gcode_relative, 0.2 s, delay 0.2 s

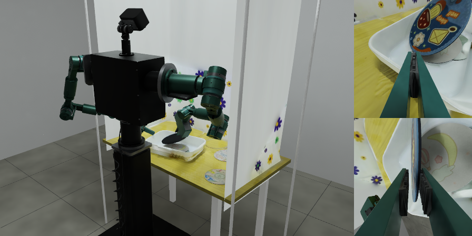R 437 106 138, 30 59 -75, -34 -67 -66, 14. L 397 297 97, 61 -62 -49, -72 -70 -1, 0. Camera -992 -1085 917, 72 60 -34, 64 -77 0

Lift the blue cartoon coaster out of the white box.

T1 G91 G1 X0.1 Y-0.5 Z-0.1 A-0.1 B0.1 C-0.1 S0.0
T2 G91 G1 X-0.4 Y0.8 Z-0.6
